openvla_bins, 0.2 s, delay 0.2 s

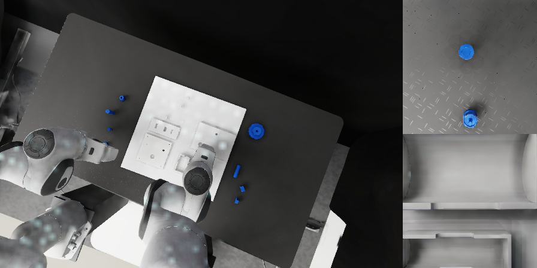R -11 136 877, 0 5 100, 36 -93 4, 77. L -376 37 816, 0 5 100, 94 35 -2, 60. Camera 910, 0 -5 -100

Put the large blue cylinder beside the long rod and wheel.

128 128 128 128 128 127 62 128 128 128 128 128 128 196
